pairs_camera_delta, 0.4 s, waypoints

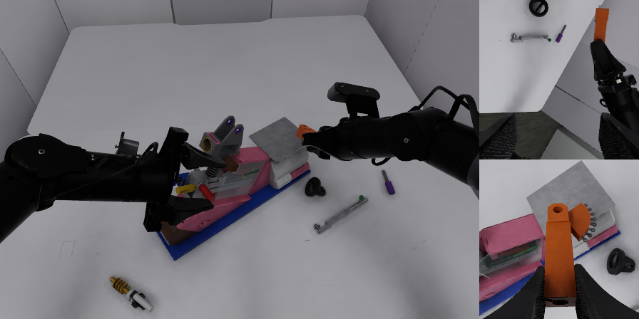R 146 -27 617, -37 3 93, 93 7 36, 20. L -43 34 482, 80 10 60, 32 -90 -28, 61. Camera 688, 0 -64 -77

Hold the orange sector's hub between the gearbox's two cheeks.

R: position x=-39 y=+47 z=-64 rotation rx=-8.7 ry=-10.6 rz=-0.4 grip=-20 | L: position x=+39 y=-2 z=+6 rotation rx=-11.7 ry=+8.7 rz=-0.6 grip=+1
